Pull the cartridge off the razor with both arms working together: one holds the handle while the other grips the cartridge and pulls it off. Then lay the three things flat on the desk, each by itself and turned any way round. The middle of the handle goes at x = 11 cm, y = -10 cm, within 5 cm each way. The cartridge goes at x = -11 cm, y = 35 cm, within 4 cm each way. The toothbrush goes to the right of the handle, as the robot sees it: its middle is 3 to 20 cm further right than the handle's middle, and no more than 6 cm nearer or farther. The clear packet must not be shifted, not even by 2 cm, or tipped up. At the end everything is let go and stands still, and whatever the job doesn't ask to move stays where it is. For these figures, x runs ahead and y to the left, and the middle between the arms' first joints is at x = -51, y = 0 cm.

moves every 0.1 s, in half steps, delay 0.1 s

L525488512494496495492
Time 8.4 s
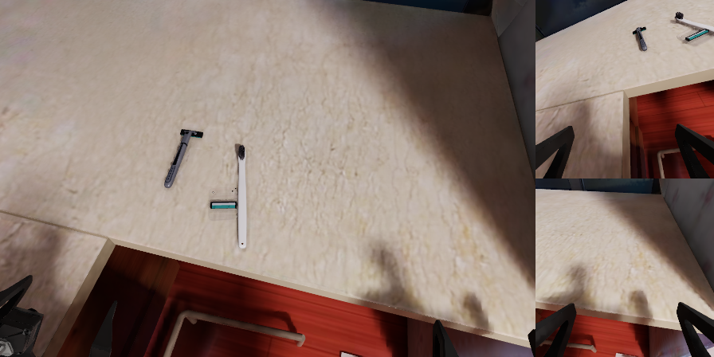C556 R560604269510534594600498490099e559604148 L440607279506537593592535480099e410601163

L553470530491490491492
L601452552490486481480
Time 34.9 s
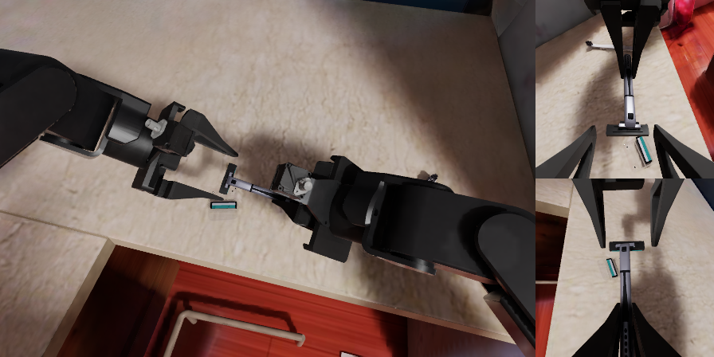C556 R503594305432554549532462587011e581565221 L487591311580559498470538413056e418535250

L510508495
L508506495
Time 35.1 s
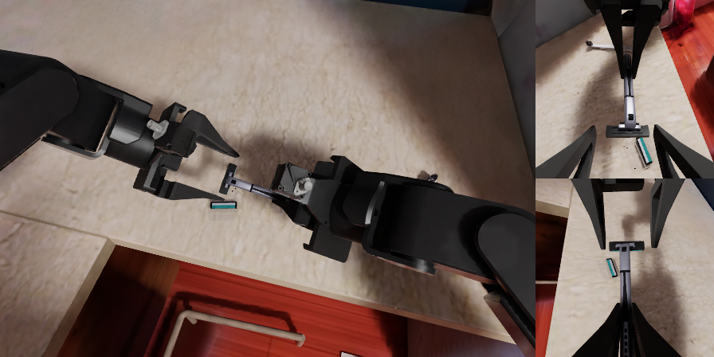C556 R503594305432554549532462587011e581565221 L488591311580559498470538413056e418535250

L508504495
L508504495
L508504495
L508504495
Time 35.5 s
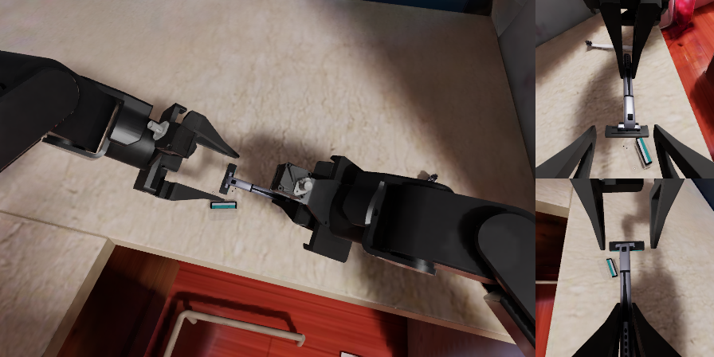C556 R503594305432554549532462587011e581565221 L488591310580559498470538413056e418536250

L504502498
hold
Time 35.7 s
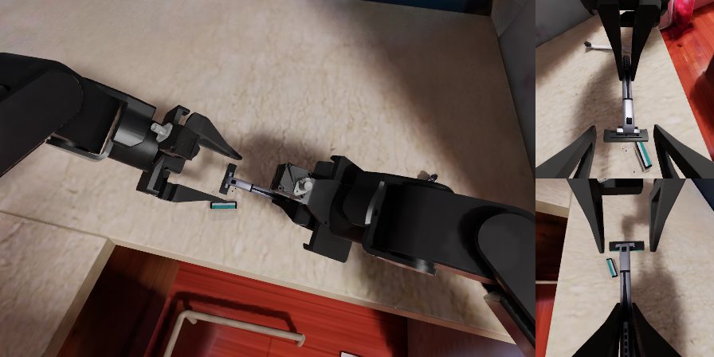C556 R503594305432554549532462587011e581565221 L489592310580559497469538413056e418536250

hold
hold
L500500500502500500469
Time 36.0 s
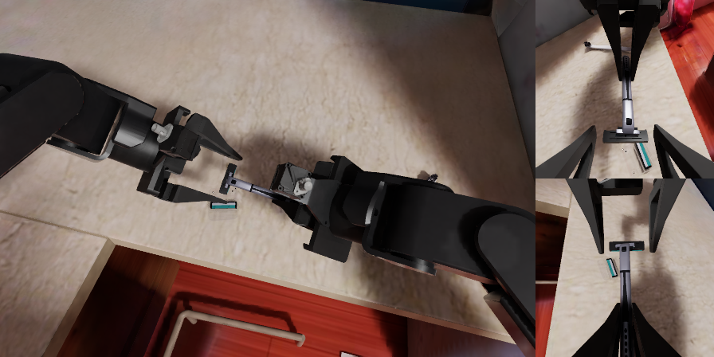C556 R503594305432554549532462587011e581565221 L488592310580559497469538413056e418536250

L500500500502500500469
L500498498500500500483
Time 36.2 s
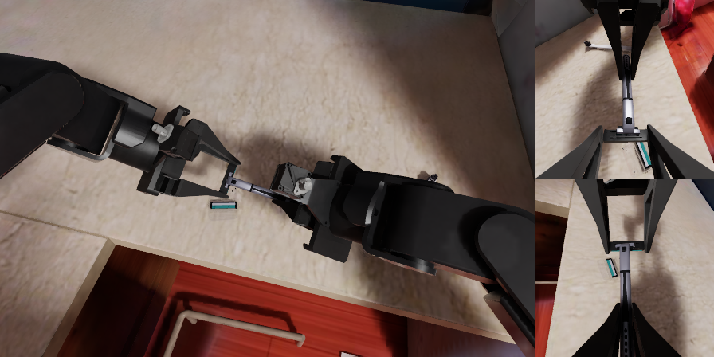C556 R503594306432554549532462587011e581565221 L488592310580560498469538413038e418536250

L498498500500500500487
L498498502500500500487
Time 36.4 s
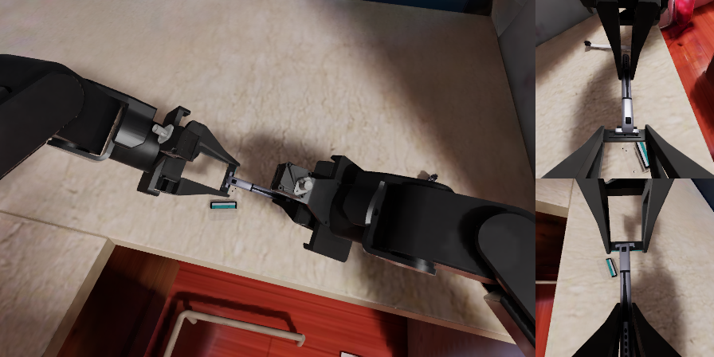C556 R503594306432554549532462587011e581565221 L488592310580559498469538413038e418536250

L498498502500500500487
L498504504
L498508504
L499516506
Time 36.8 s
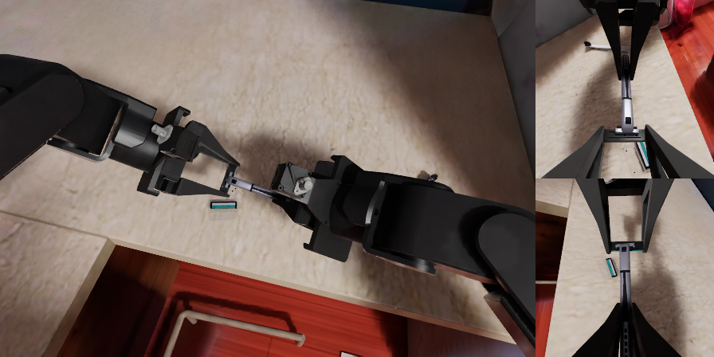C556 R503594306432554549532462587011e581565221 L488592310581559497469538413038e419536251

L499520510
L497526512
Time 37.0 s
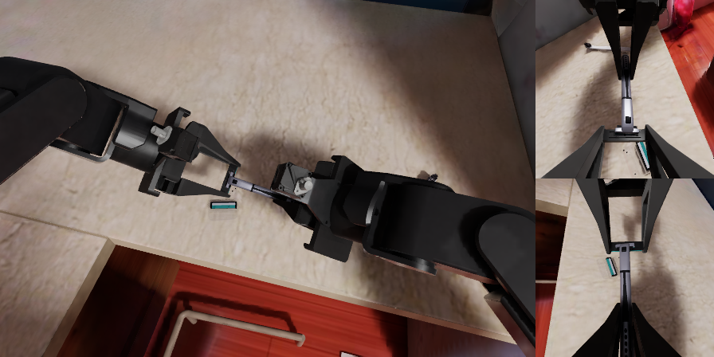C556 R504595306433555549532462587011e581564221 L489593311581558497469539413038e420536251

L493526515
R496496498 L493516511
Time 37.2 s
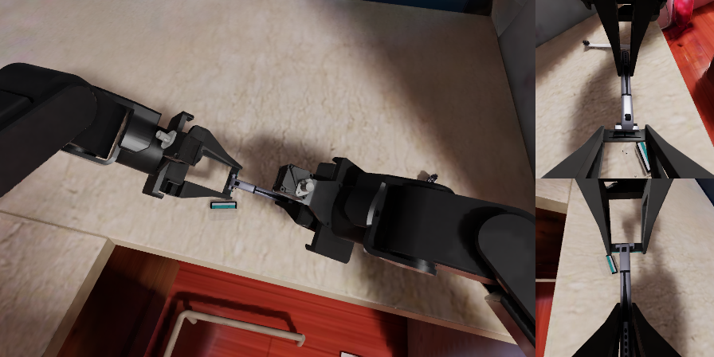C556 R504595306432555549532463587011e581564221 L488597312580559497469538413038e423536251

R496496498 L499502506
R496498498 L502496504
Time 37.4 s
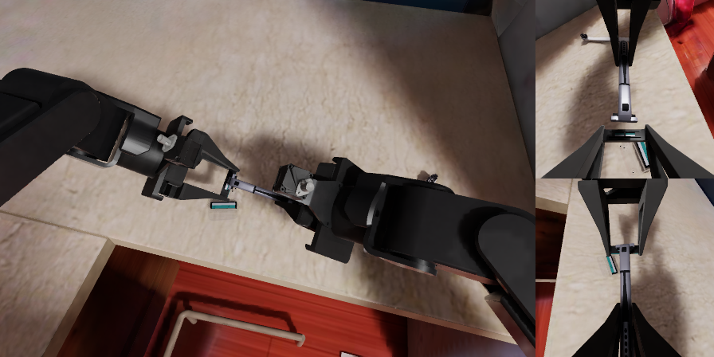C556 R504595305432555549532462587011e581564221 L488597312580560497469538413038e423536251

R496498498 L502496504
L502496504
L502496504
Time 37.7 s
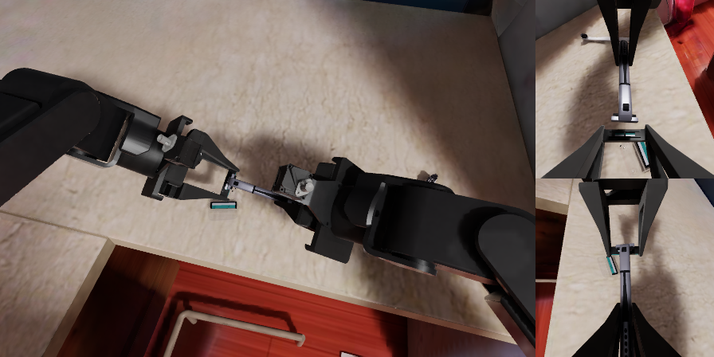C556 R503595305432555549532462587011e581564221 L488598312580560497469537413038e423536252

hold
hold
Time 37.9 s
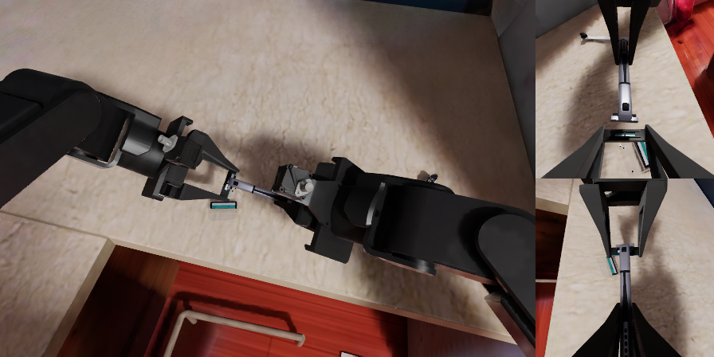C556 R503595305432555549532462587011e581564221 L488598312580560497469537413038e424536252

hold
hold
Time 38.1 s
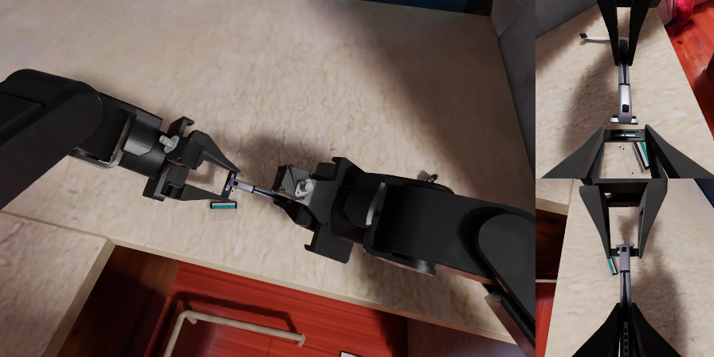C556 R503595305432555549532462587011e581564221 L488598312580560497469537413038e423536252

hold
L474484502496490500490
L448470502492482501490
R506504501496512502490 L406466504492474495490
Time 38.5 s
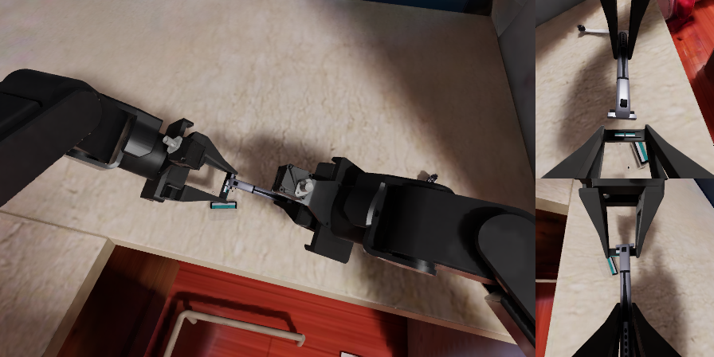C556 R503595305432555549532462587011e581564221 L486596312579562499473534410038e419536251

R512506505492526505490 L366486505492464499490
R516508503487538511490 L351514496488462499490
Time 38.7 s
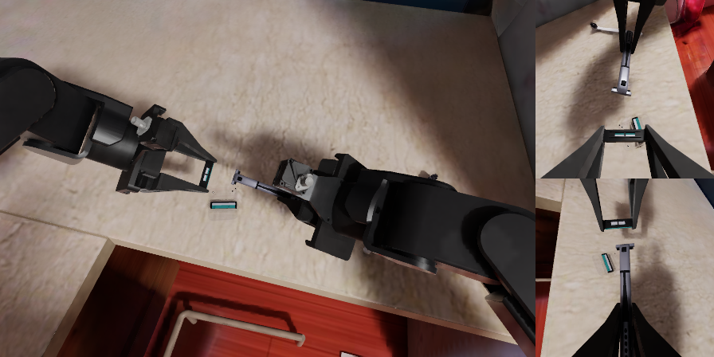C556 R507594308440556557544465582011e581567219 L469595313577563509488529405038e407539246

R518524497483546511490 L357526488486464497490
R514518497483550513490 L365520491486462499490
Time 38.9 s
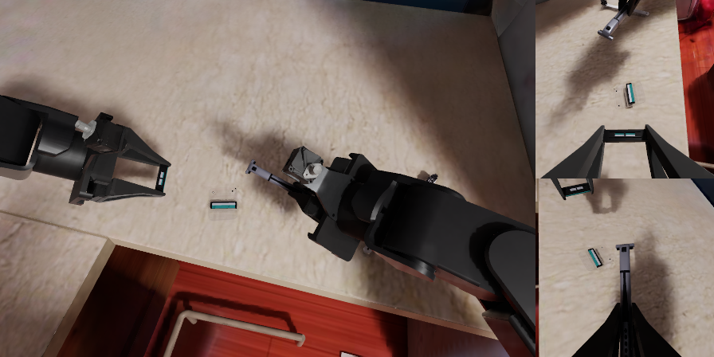C556 R510596309447558562556469577011e580571216 L459598312576563514497525403038e400541242

R508512497483550515490 L363514493488462499490
R508508501483550515490 L360514475488460499490
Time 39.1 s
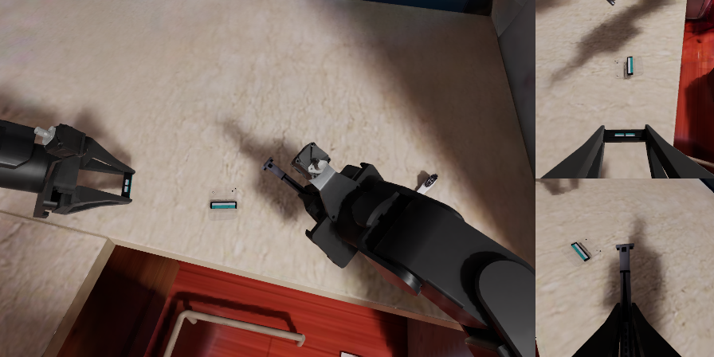C556 R514598309461561569575478562011e576577212 L444600312573565523514518403038e391544235

R512512501483552515490 L360516457484456501490
R514514503483552513490 L375518422484456503490e401566368
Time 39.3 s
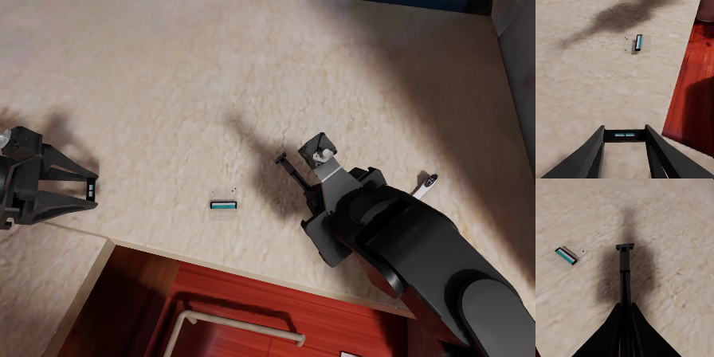C556 R516599310472564572587485547011e571581211 L430603307567568530531511405038e382549225

R514516501481552514490 L399510400486458503490e403558349
R512516503483552513490 L433498375490466501490
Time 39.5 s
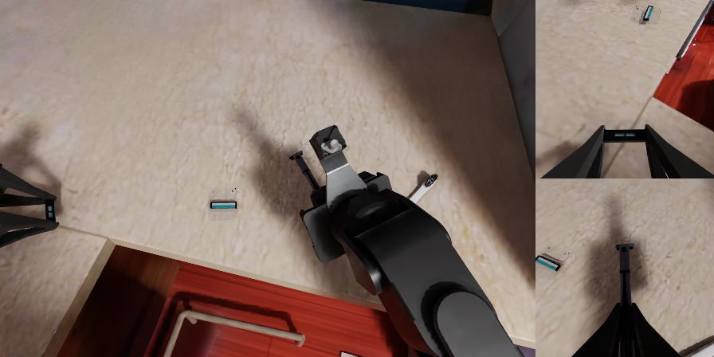C556 R519600311481567572594490533011e567583210 L423605300563569535543505410038e375553214

R512520503483552513490 L451488366492470505490
R510530501481548512490 L469482372494474504490
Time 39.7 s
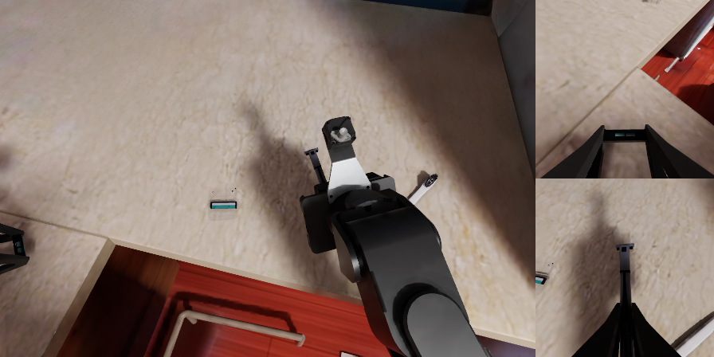C556 R520599311494569572599497511011e559586211 L415607285555572541559501419038e365554196

R508534501481544510490 L480488379492478505490
R512554503484528505490 L495508414496490502490
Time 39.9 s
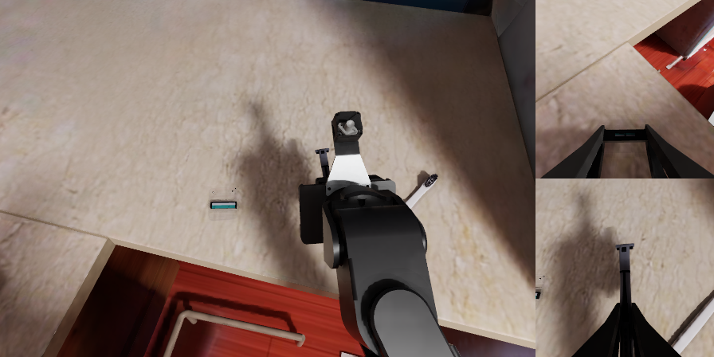C556 R521603311502573568600500497011e554586212 L413609274551575543565499424038e360552186

R512568503490514503490 L499526442
R516566501492508499490 L498530474
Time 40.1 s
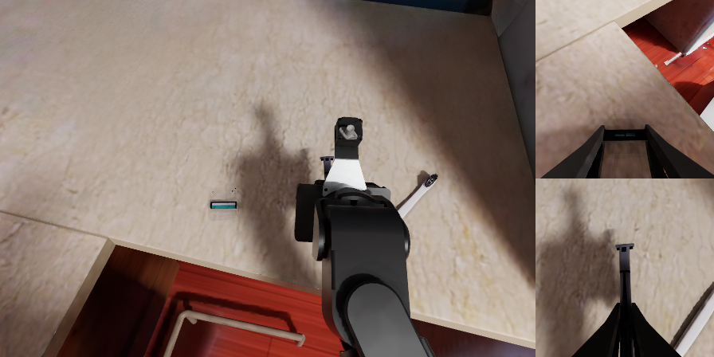C556 R523606312504573568600500493011e553586212 L412612269551575542565499424038e359551183

R508562495492504499490 L497524486
R496540494 L500510496
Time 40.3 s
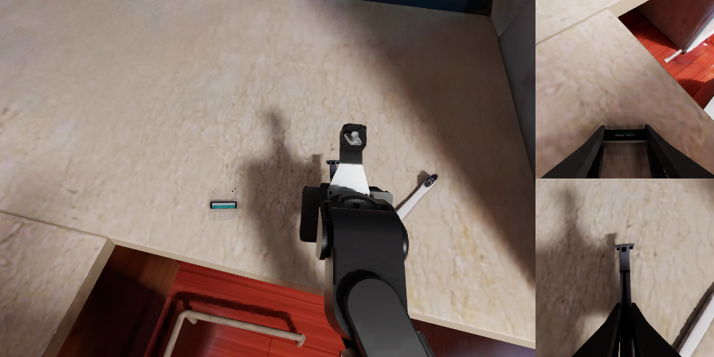C556 R524609313506574567600499492011e553587212 L413614268551575543564500423038e359552182

R495530490494500502490
R495522492
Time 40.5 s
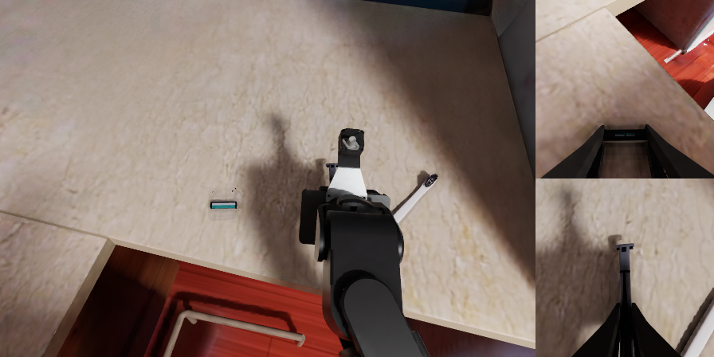C556 R524610313505574567600500492011e553587211 L413614268551575543564500423038e359552182

R498520494
R498518494
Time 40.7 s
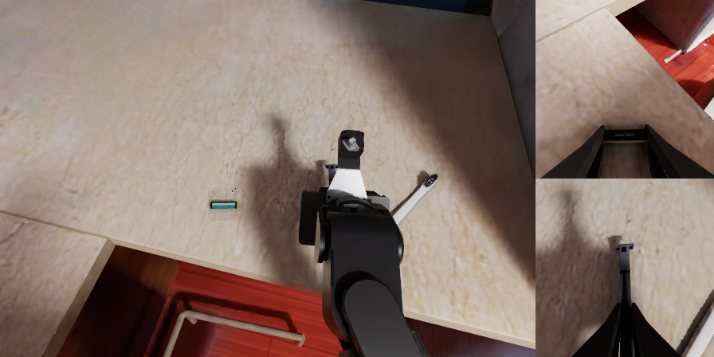C556 R524610313505574567600500492011e553587211 L413614268551574543564500423038e359552182

R498518494
R498516494
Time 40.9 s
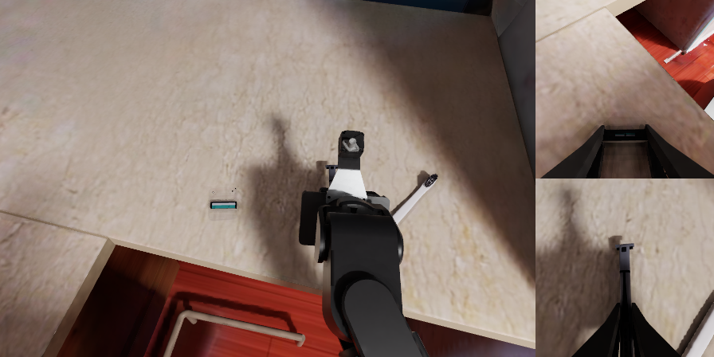C556 R524612312505575566600500492011e552587211 L413614268551574543564500424038e359552182

R498510496
R500504498
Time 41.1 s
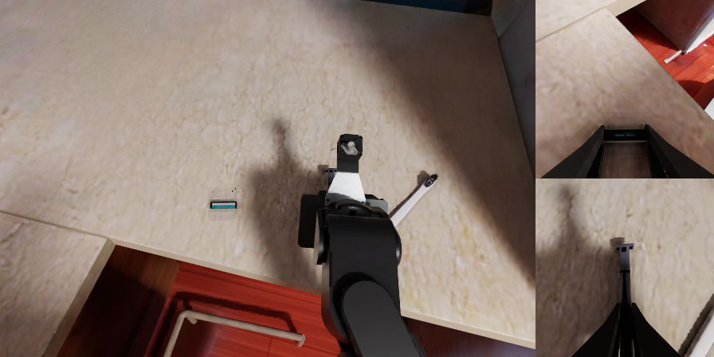C556 R524612312505575566600500492011e552587211 L413614268551574543564500424038e359552182

hold
R500500500500500500524 L500498500500500500519
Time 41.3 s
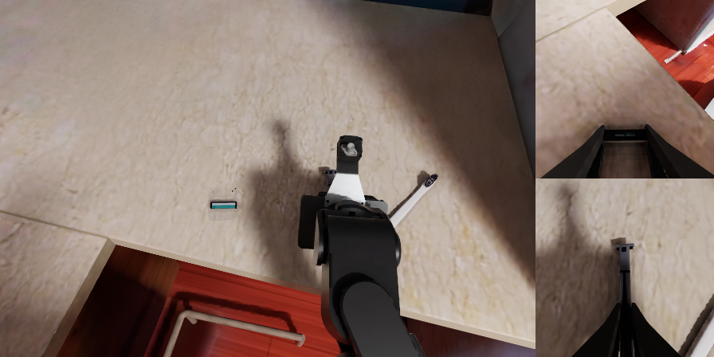C556 R524612312505575566600500492011e552587211 L413614268551574543565500424038e359552182

R500500500500500500524 L500498500500500500519
R500500500500500500520 L500500500500500500515
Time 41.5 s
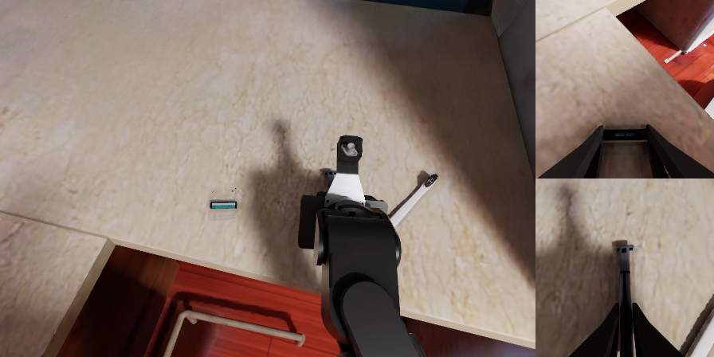C556 R524612312505575566600500492029e552587211 L413614268551574543564500423054e359552182

R500500500500500500505
hold
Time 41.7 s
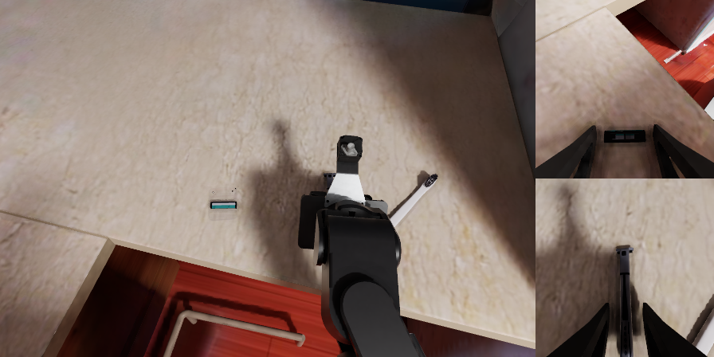C556 R524612312505575566600500492032e552587211 L413614268551574543564500424055e359552182

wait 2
R502478496 L496478498
R503456490 L492456495
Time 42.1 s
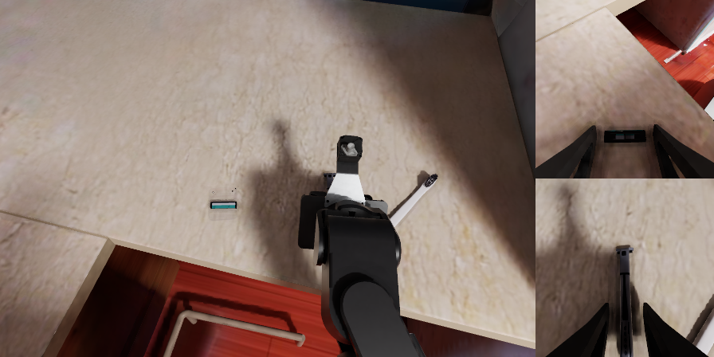C556 R523613311505578563600501492033e552587211 L413613268552574542565498424055e359551181

R507426491 L487434491
R507402493508498499500 L481418490
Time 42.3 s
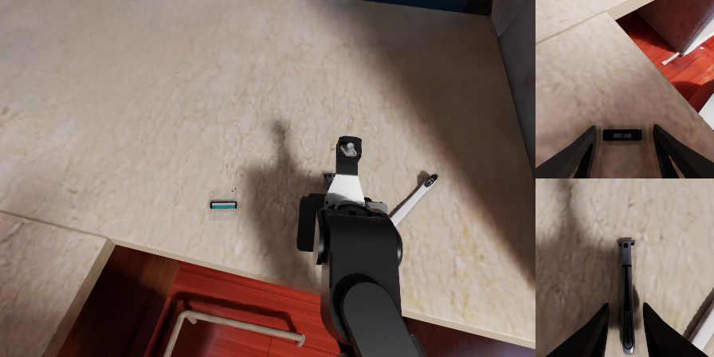C556 R522609309503579562600502492033e553587211 L412609267552574542566497425055e357548180

R518406495510500497500 L483424491504502504500
R520414496510502495500 L489438491
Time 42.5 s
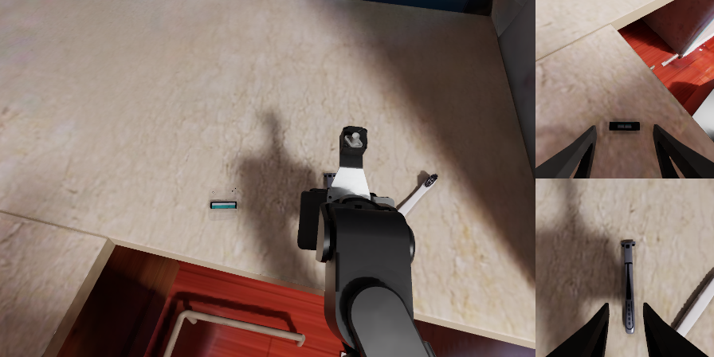C556 R523603307503579562600502492033e554587211 L410601267551574543566498425055e355543179

R510440503510500497500 L495464492
R505462508510498497500 L498482496
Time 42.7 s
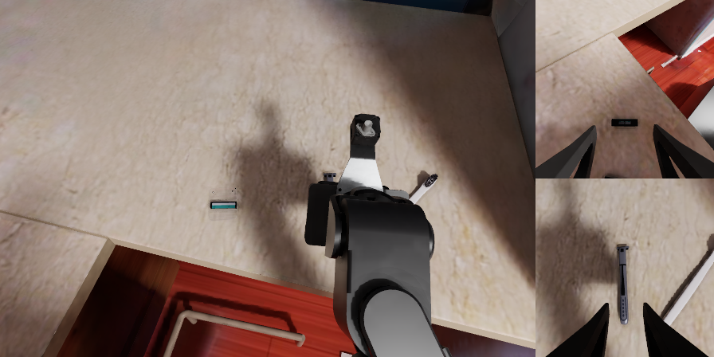C556 R524598307504578563600502492033e555586211 L409598266551574543565499424055e354541178

R508482503e515492507 L498494498
R508486503 L498494498
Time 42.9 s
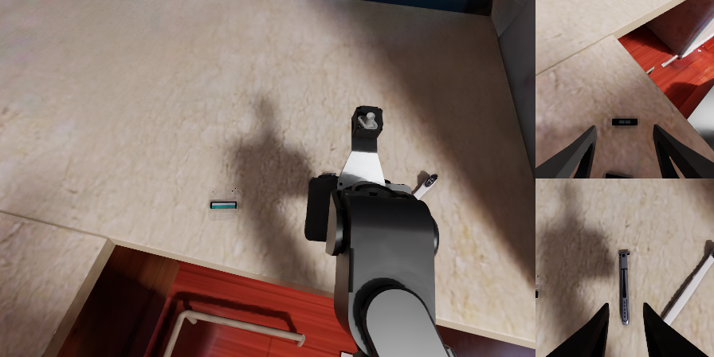C556 R524598307504577563600501492033e555586212 L409598266551574543565499424055e354540178

R508482505 L498494498
R506480505 L498494498
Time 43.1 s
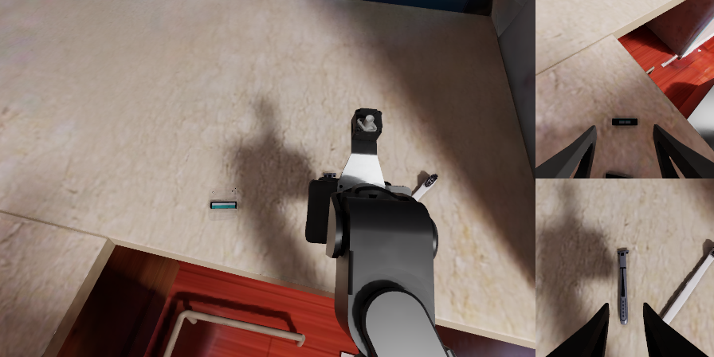C556 R524598307505577563600501492033e556586212 L409598266551574543565499424055e354540178

R504484504 L498496500
R504492502
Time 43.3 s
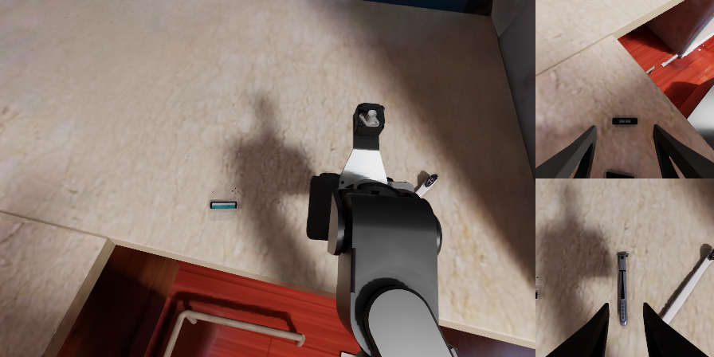C556 R525596308505576565600501492033e556585212 L409597266551574543565499424055e354539178

hold
hold
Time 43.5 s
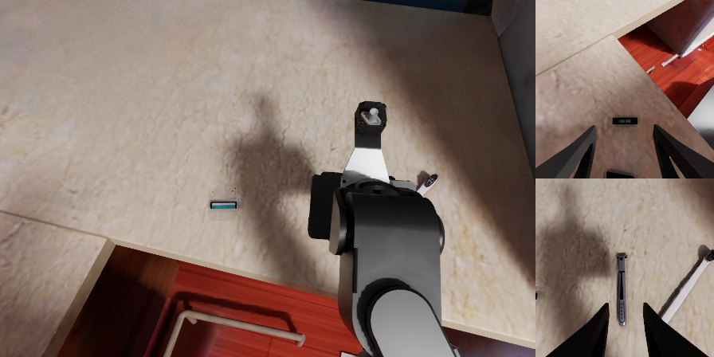C556 R525596308505576565600500492033e557585212 L409597266551574543565499424055e354539178

hold
hold
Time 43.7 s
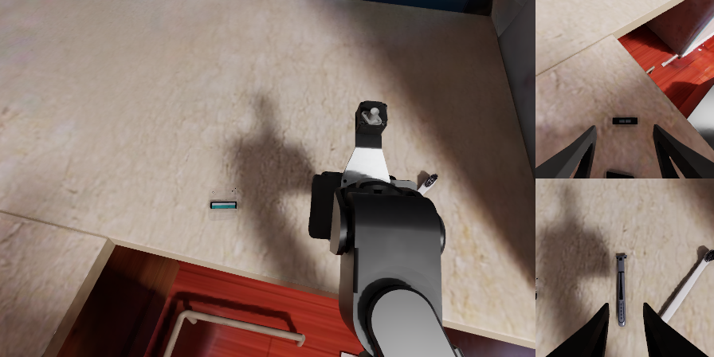C556 R525595308505576565600500492033e557585212 L409597266551574543565499424055e354539178

hold
hold
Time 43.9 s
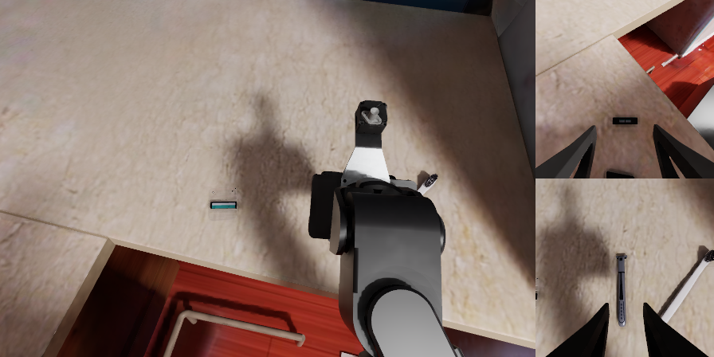C556 R525595308505576565600500492033e557585212 L409597266551574543565499424055e354539178

hold
hold
